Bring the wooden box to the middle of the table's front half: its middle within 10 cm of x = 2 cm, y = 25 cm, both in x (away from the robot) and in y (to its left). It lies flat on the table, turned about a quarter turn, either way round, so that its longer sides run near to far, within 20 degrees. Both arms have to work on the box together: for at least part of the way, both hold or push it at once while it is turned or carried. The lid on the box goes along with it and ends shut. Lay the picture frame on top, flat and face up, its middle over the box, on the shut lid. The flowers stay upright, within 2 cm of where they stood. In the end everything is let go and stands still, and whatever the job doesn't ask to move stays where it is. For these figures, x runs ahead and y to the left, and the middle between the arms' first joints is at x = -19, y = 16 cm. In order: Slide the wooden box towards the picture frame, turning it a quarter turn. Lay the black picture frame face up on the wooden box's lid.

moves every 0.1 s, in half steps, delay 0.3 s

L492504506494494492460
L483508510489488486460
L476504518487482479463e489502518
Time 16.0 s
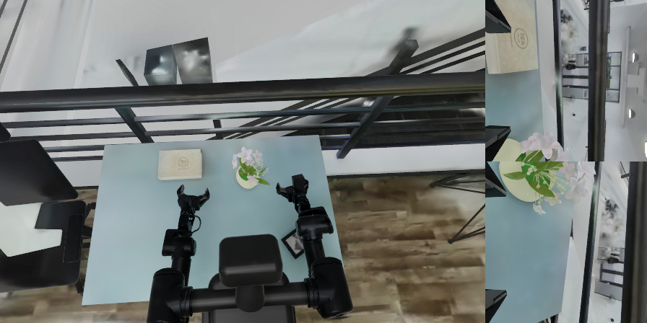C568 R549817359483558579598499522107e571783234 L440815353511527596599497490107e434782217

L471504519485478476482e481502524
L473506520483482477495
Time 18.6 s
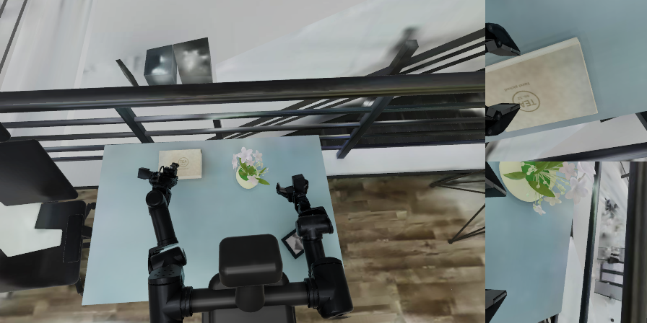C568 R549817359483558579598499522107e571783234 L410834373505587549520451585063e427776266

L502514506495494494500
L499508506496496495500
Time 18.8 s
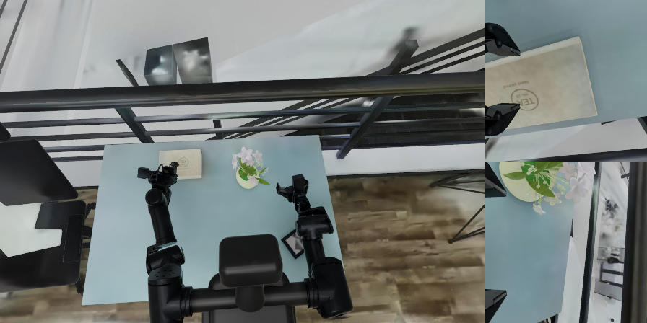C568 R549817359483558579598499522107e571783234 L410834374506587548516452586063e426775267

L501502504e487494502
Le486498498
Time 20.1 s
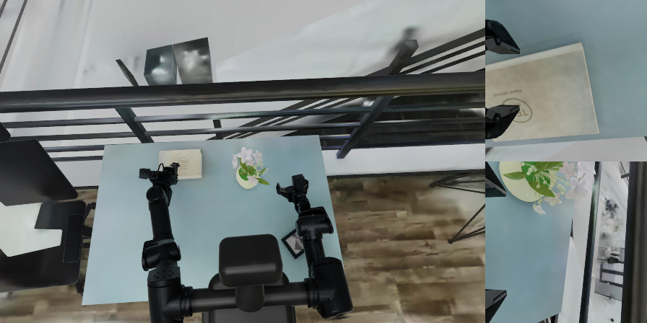C568 R549817359483558579598499522107e571783234 L410841374508590543513456589068e423773271

L497508512e486488511
L496510511
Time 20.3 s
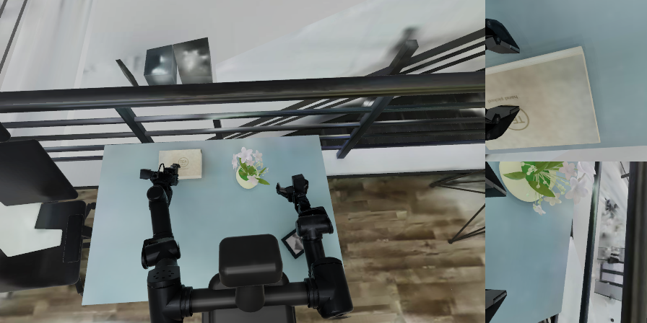C568 R549817359483558579598499522107e571783234 L410844374508591541513458590069e423772272

L501506512
L498506504
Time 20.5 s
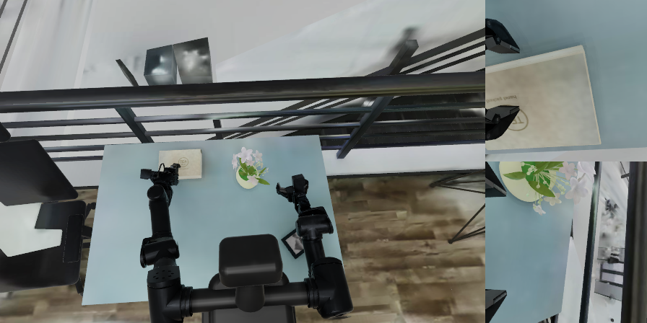C568 R549817359483558579598499522107e571783234 L409845375508591541513458590069e422770273

L499508498
L498510494
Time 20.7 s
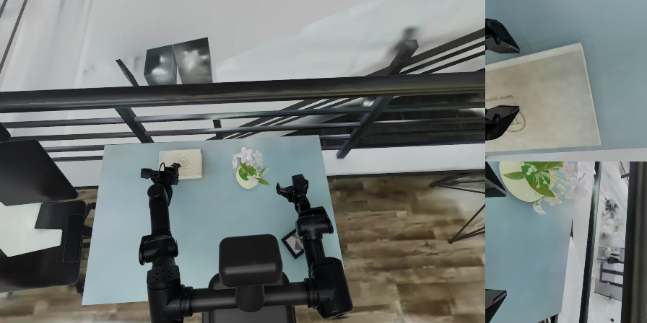C568 R549817359483558579598499522107e571783234 L410846376508591541513458590069e421769275

L498506494
L498504497
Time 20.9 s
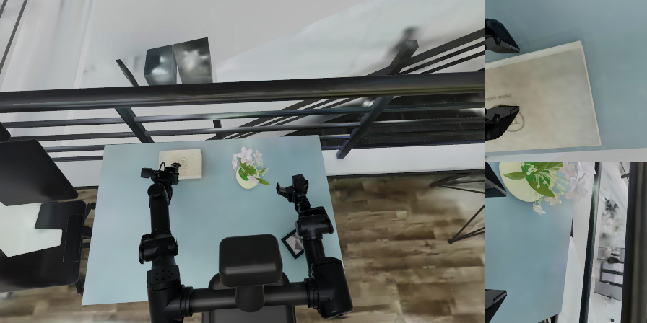C568 R549817359483558579598499522107e571783234 L410846376508591541513458590069e421769275

hold
hold
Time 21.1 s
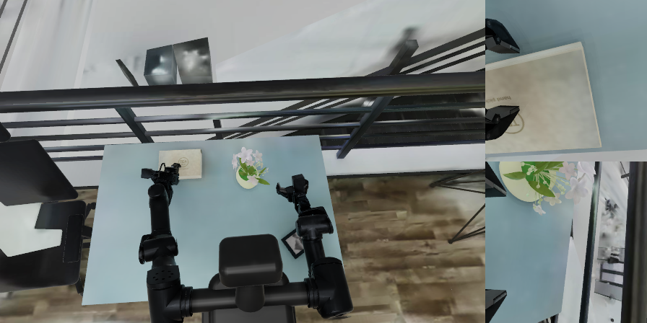C568 R549817359483558579598499522107e571783234 L410847376508591541513458590069e421769275

hold
hold
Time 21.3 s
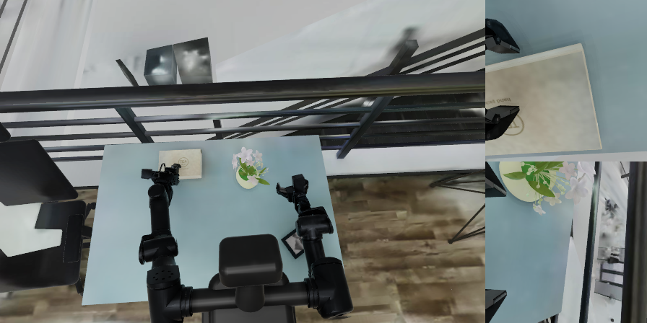C568 R549817359483558579598499522107e571783234 L410847375508591541513458590069e421769275

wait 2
L500504497
L499510496
L501510494
L500506497
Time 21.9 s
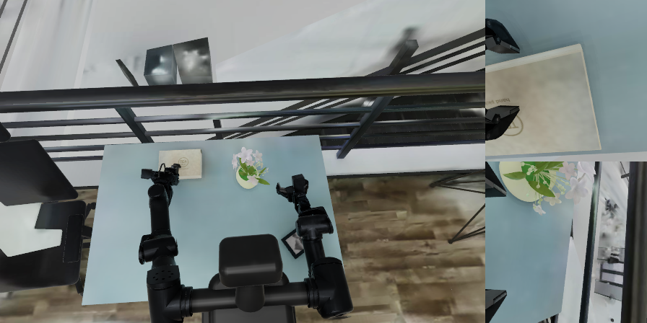C568 R549817359483558579598499522107e571783234 L410847376508591541513458590069e421769275

hold
hold
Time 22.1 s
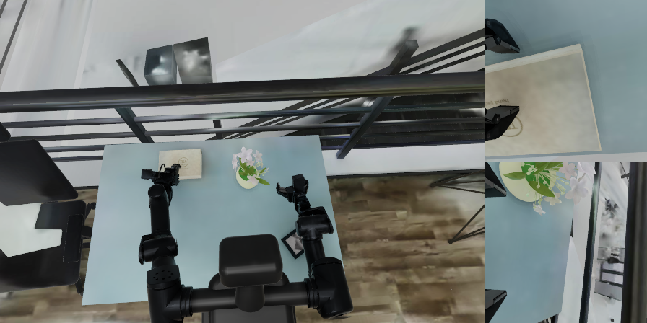C568 R549817359483558579598499522107e571783234 L410848375508591541513458590069e421769275

hold
hold
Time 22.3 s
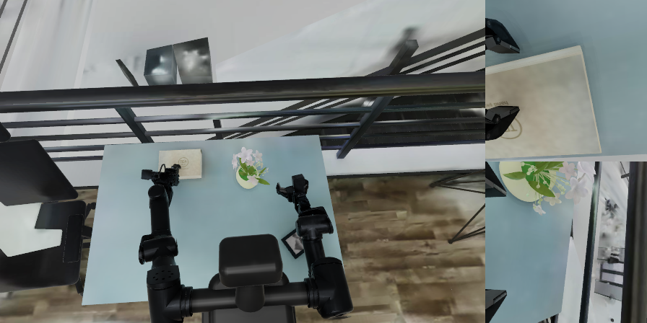C568 R549817359483558579598499522107e571783234 L409848375508591541513458590069e421769275

L502506496
L501510494
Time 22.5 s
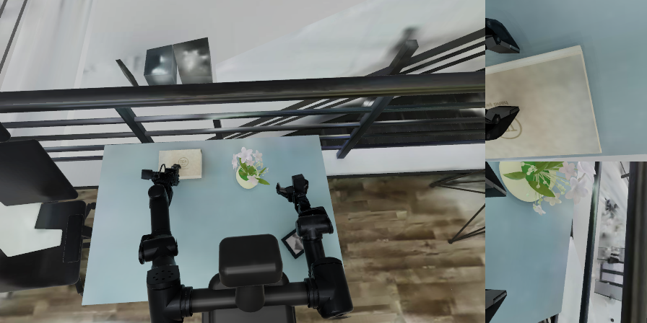C568 R549817359483558579598499522107e571783234 L409848375508591541513458590069e421769275

L501510494
L501508494
L501508492
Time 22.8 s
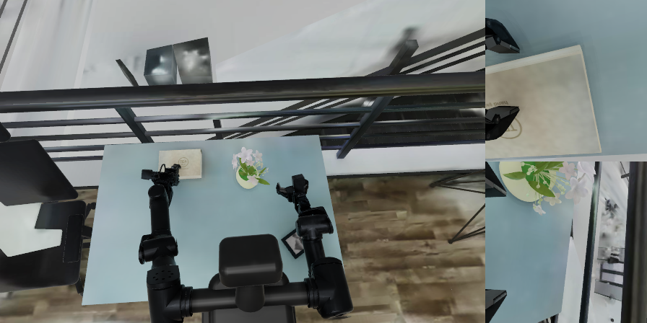C568 R549817359483558579598499522107e571783234 L410849376508591542513458590070e421769275

L501508492
L500508493
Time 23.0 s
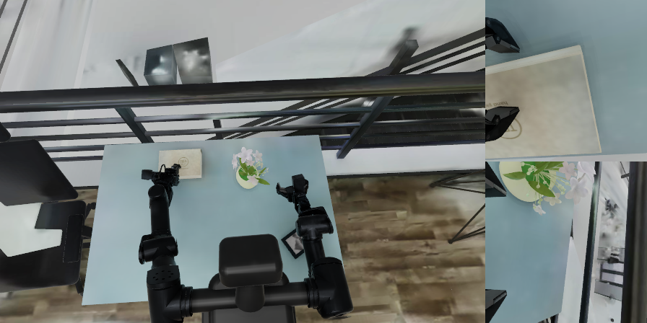C568 R549817359483558579598499522107e571783234 L409849376508590542513457590070e421769275

L500508493
L501506494
L501506494
L503510490503500500500
L504512489507500500500
L509514481
L512516476
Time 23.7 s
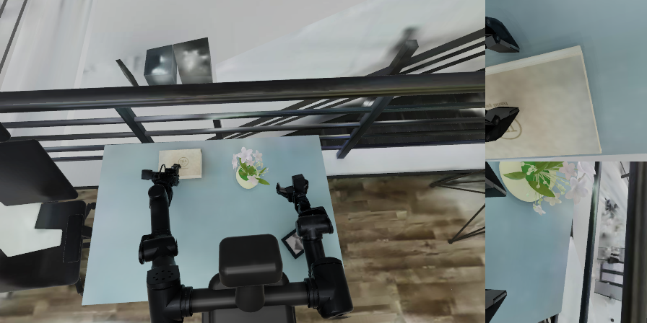C568 R549817359483558579598499522107e571783234 L409849376508590543513457589071e421769275

L516518471
L519518466
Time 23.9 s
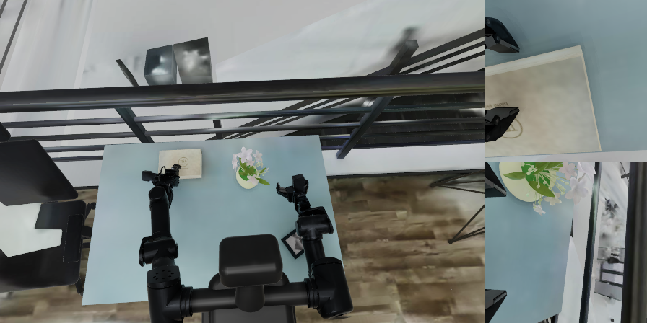C568 R549817359483558579598499522107e571783234 L410849375508589546513454588071e421771273

L523518461
L525518459e496518461
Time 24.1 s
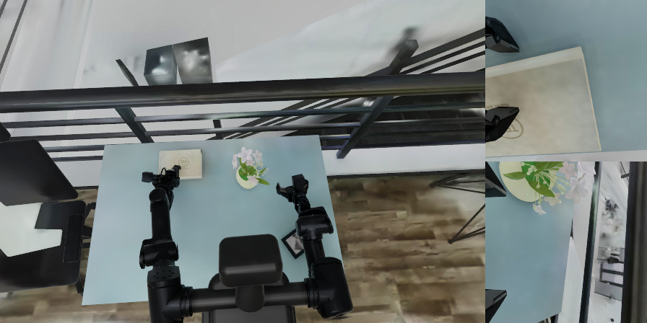C568 R549817359483558579598499522107e571783234 L410849374507588546513453587071e422772270

L525520459e492514462
L522520459494502502500
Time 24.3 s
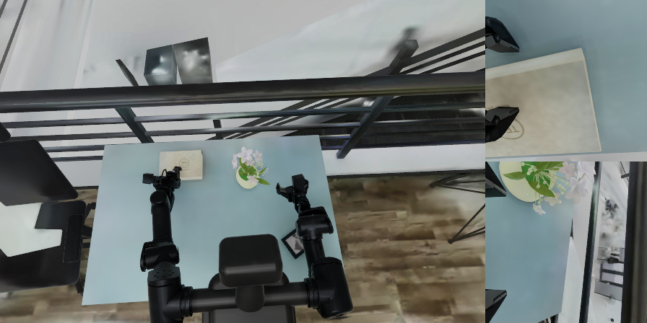C568 R549817359483558579598499522107e571783234 L411849372507588547513453587071e422774268

L524518458494502499500
L524518458494502499500
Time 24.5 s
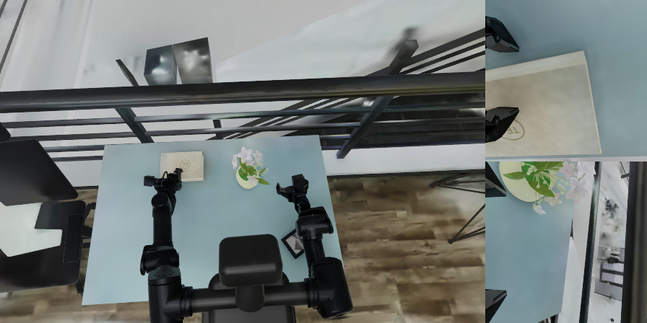C568 R549817359483558579598499522107e571783234 L413849369507588547512452587072e422776263

L524518458
L524518458
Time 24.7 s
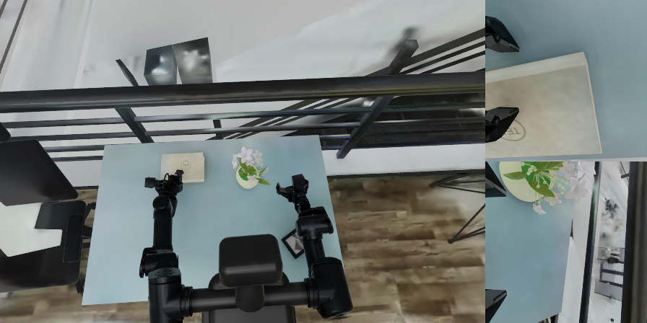C568 R549817359483558579598499522107e571783234 L414849368507588547512452587072e422777261

L522518456e493508463
L522518456e488506464
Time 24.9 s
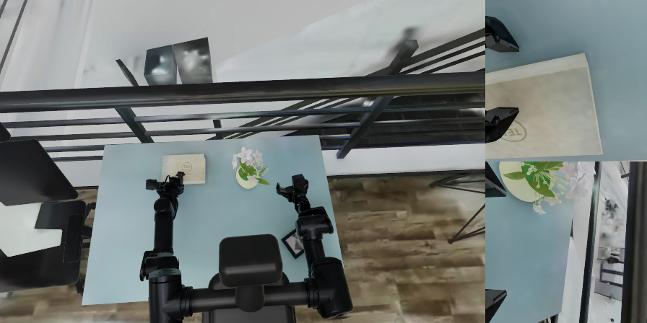C568 R549817359483558579598499522107e571783234 L416849365507588547512452587072e422778257

L521518457494502499500
L524518458494502499500
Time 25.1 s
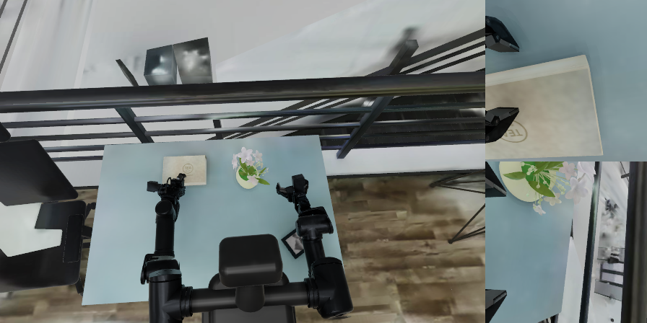C568 R549817359483558579598499522107e571783234 L418849362507588547511452587072e422779254

L524518458494502499500
L525518457494502499500
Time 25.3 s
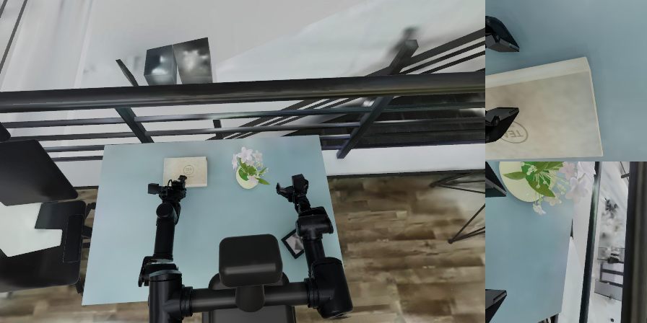C568 R549817359483558579598499522107e571783234 L419849360507588547512452587072e421779252

L524518458494502499500
L522518456494502499500e492502469
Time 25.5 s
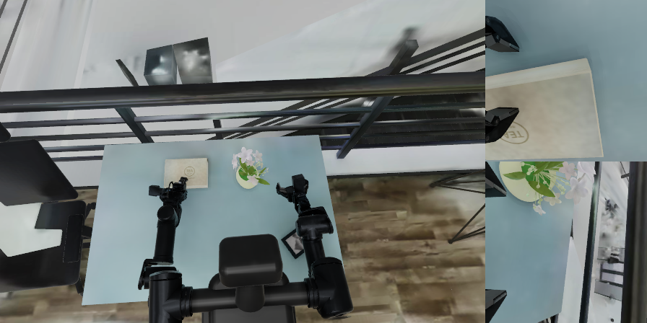C568 R549817359483558579598499522107e571783234 L420849358507588547512452587072e421780249

L522518456494500499500e489500468
L522518456493502500500
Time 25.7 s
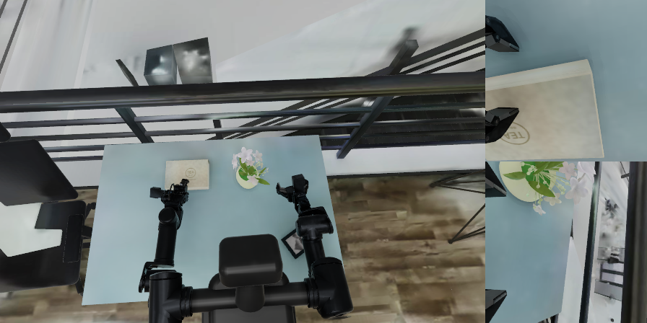C568 R549817359483558579598499522107e571783234 L422849355507588547512452587072e422781247

L525518457494502499500
L525516457494502499500
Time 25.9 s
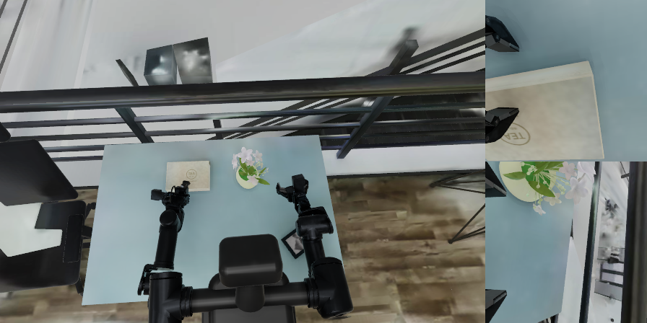C568 R549817359483558579598499522107e571783234 L424849352507588547512452587073e421781243

L525516457494502499500
L524516458494502499500
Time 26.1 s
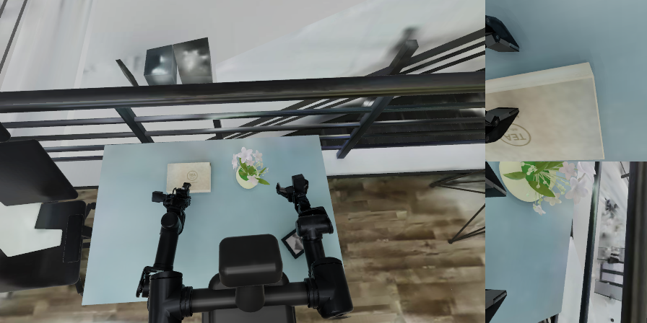C568 R549817359483558579598499522107e571783234 L425849351507588547512452587073e421781241

L524516458494502499500e494498472
L524516458494502499500e491498472
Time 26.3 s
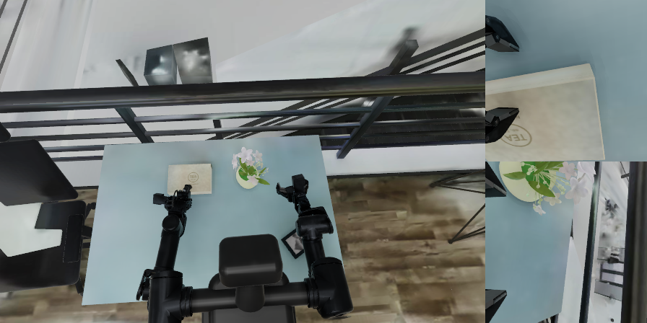C568 R549817359483558579598499522107e571783234 L427849347507588547512452587073e421781238

L525516457494502499500
L525516457493502498500
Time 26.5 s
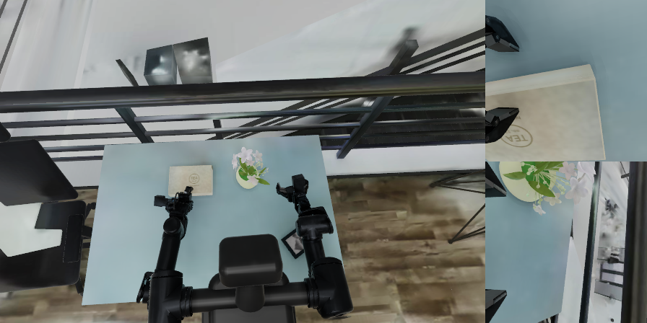C568 R549817359483558579598499522107e571783234 L428849345507588547512452587073e421781236

L525516457493502498500
L524516458
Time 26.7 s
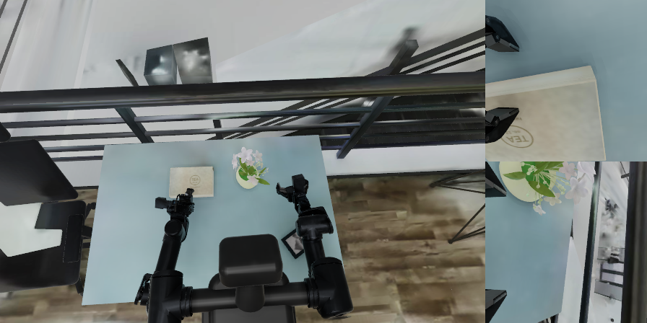C568 R549817359483558579598499522107e571783234 L429849343507588547512452587073e420781234

L524516458
L525516457
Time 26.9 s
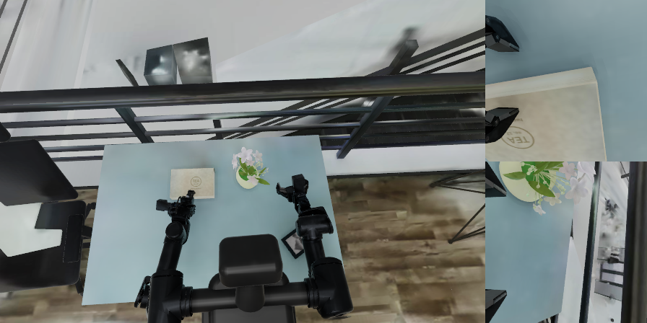C568 R549817359483558579598499522107e571783234 L431849341507588547512453587073e421781232

L519496466e489494478
L513476478e481492484
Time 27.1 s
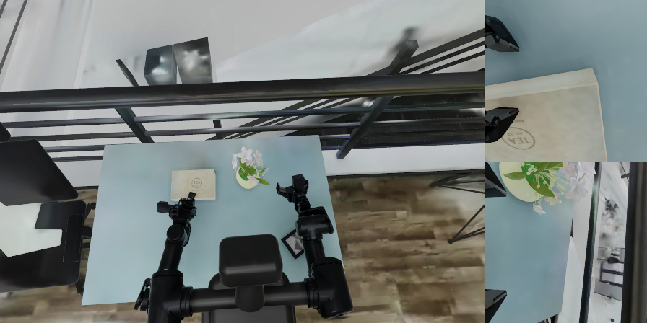C568 R549817359483558579598499522107e571783234 L433849338507588547512453587073e421781229

L504438495
L499406508
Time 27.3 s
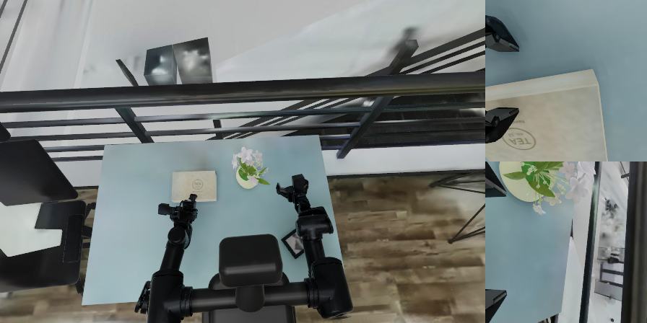C568 R549817359483558579598499522107e571783234 L434849334508589545512454588072e421781227

L497436510
L498476507
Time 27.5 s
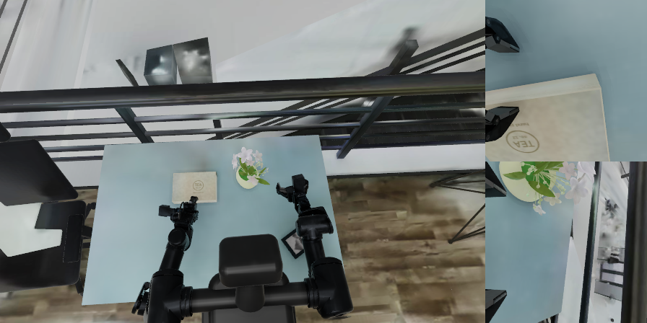C568 R549817359483558579598499522107e571783234 L435846333508590543513456589070e419780226

hold
hold
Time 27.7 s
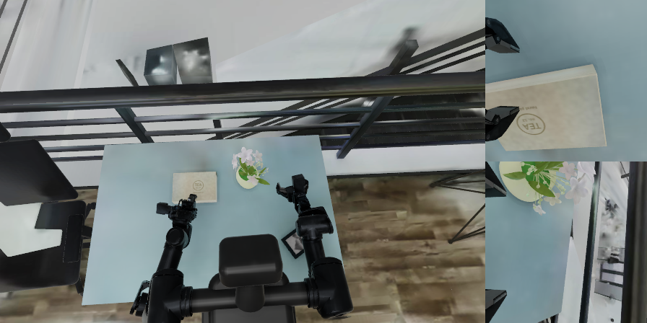C568 R549817359483558579598499522107e571783234 L435838334508590544513456589070e418780225

hold
R500500500500500500460 L500494510502508503460
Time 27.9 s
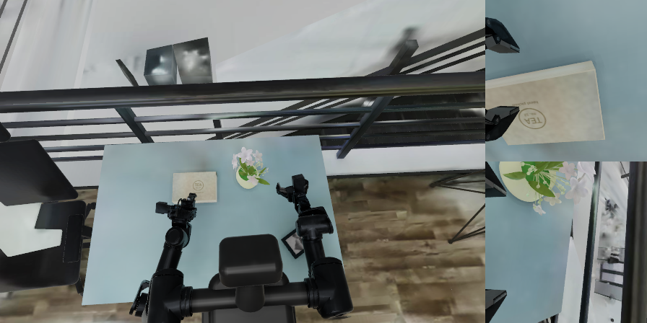C568 R549817359483558579598499522107e571783234 L435837334508589544513455589070e418780225

R500500500500500500460 L500490520503516508460
R500500500500500500460 L498486534503526515460
R500500500500500500460e532494503 L498484541503532518460
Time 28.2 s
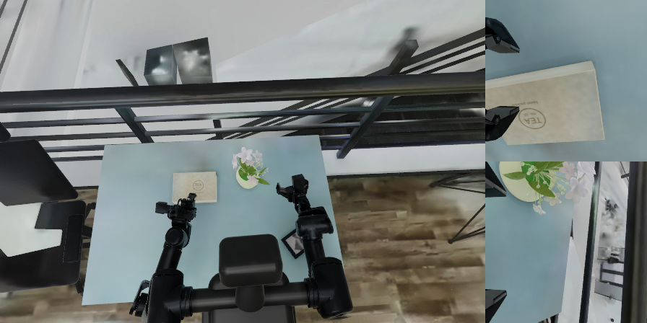C568 R549817359483558579598499522099e571783234 L435837334508589544515455588060e417779226

R487510479493500508460e530494493 L495482544505534516470
R479520458488500511460 L496482545505534516486
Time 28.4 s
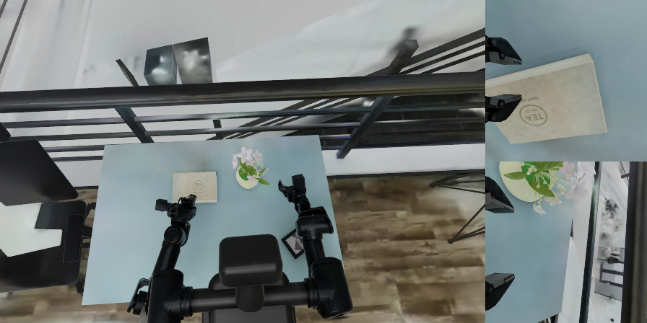C568 R549817359483558579598499522066e572783234 L435836337508589544524455586029e414778229

R467528442483502517463 L495486544505528516500
R464530437481504519476 L498488541505526514500
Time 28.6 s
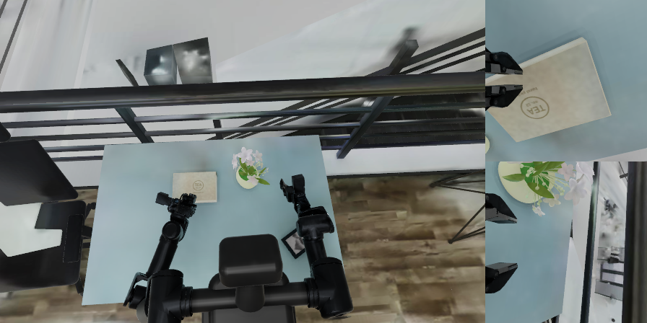C568 R548818357482559578598502522038e573782234 L434834341508589544538456582000e411777234

R465528439481504519492e506494468 L499492536504524512500
R465528439483504520500e515492469 L496494538502522513500
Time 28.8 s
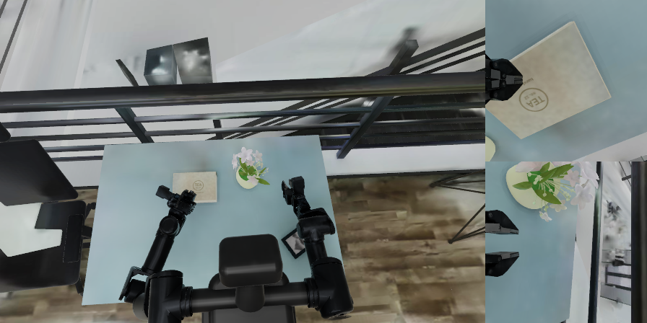C568 R546820353479562576597506521016e573782232 L434833344508589544546457578000e408776237

R472532439482502516500 L496496542502522513500
R466530438483502517500 L496494542503522510500
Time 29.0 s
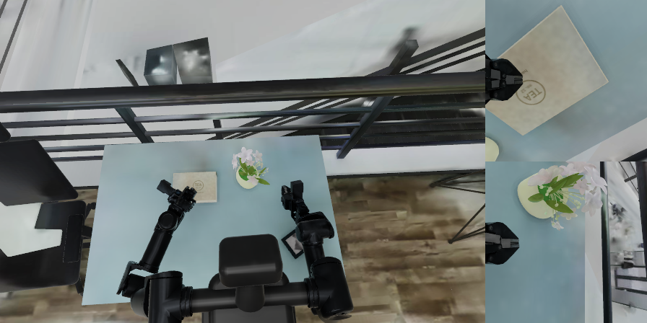C568 R541823346475565571597517519000e571782228 L434832348508589545557459571000e406774243

R457526442483504517500 L496494542503522510500
R454526442481504519500e507492475 L496496542504522512500
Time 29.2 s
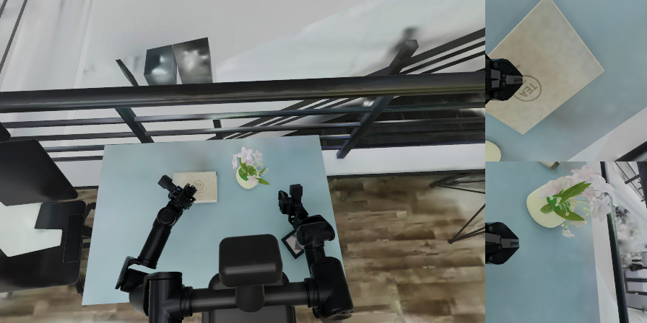C568 R538826340471568567596523517000e571781225 L433832352507589545564461566000e405772247

R448524444483502520500e516490478 L496496542504522512500
R477520462489500508500 L497496527503514508500
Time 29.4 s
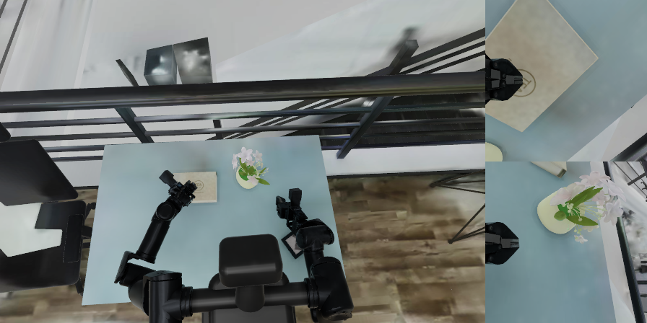C568 R535828336469569565595528516000e570781223 L433832355508589545569463562000e404771251

R465516466490500507500 L496494528503514508500
R445514463488502511500e503496490 L499500533502520509500
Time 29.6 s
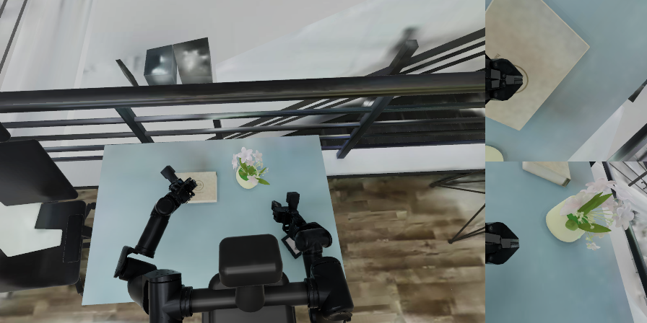C568 R530830331464570561592536512000e569780220 L433832359508589545575465556000e404770255

R431516454485502516500e503496490 L496496542501522512500
R463514470490500507500 L499494528502512509500
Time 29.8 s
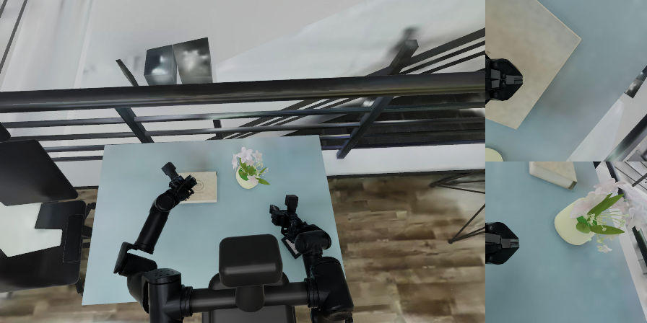C568 R527832327462572559591539511000e570780218 L433832362508589546580467551000e403768260

R458510476492500506500 L501494529503512508500
R439508475492502509500e498500501 L501500532502520509500
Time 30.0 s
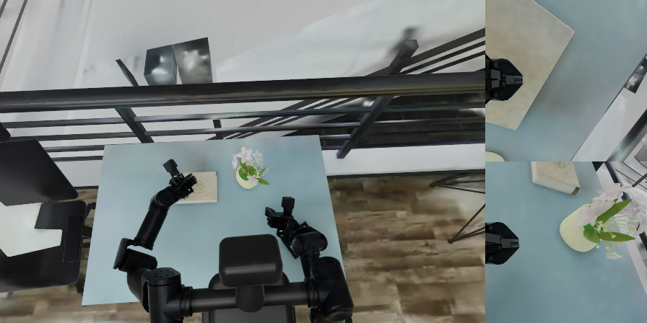C568 R520833323459572556589545508000e569779218 L432833366508589545585470544000e403766263

R425508469489502513500e500502503 L500494540503522510500
R456508478492498506500 L499492528503512508500
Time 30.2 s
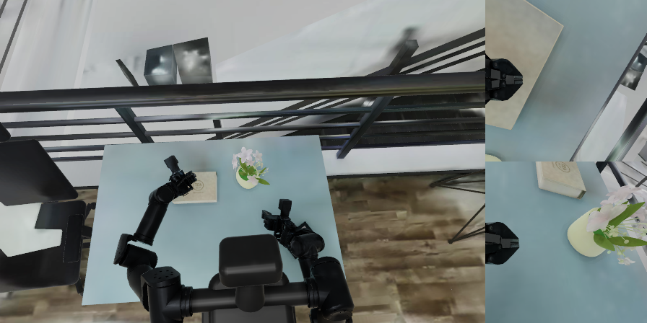C568 R517834321458573554589546507000e569779217 L432832368507589546587472541000e404764267

R454504482492498506500 L502496526502514506500
R440504480492502509500e497504510 L501500532502520509500
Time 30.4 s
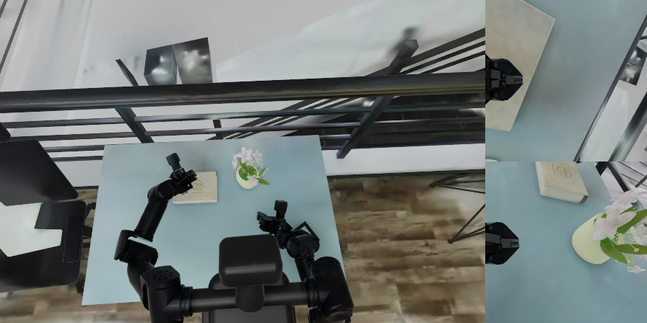C568 R511834319456572553587549505000e568779217 L432832371507589545590474535000e404763270

R423504473491502512500e497504510 L499494543501522512500
R455506479494498505500 L501494529502514509500
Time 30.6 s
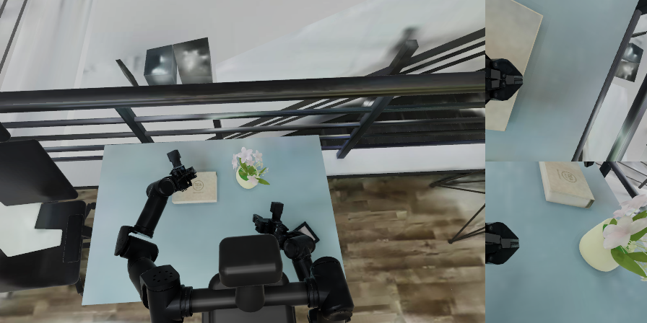C568 R507835317455573551586550505000e568780217 L432832373507588546592476531000e405761273

R455504479492498506500 L500494527503514508500
R442506478490502507500e495504514 L501502532502520509500
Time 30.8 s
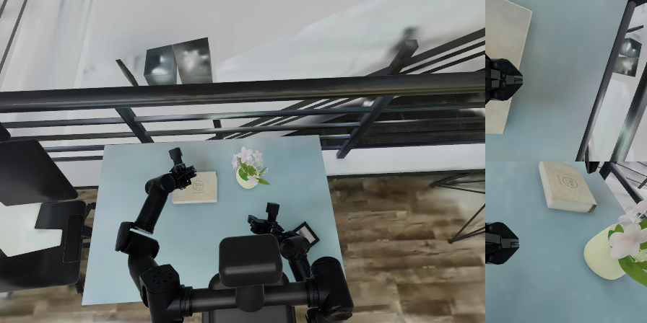C568 R501835315453572550584554502000e566780218 L431832376508589546595480524000e406759277

R425506473490502510500e495506516 L500498540501522512500
R456506480494498505500 L503494528503512508500
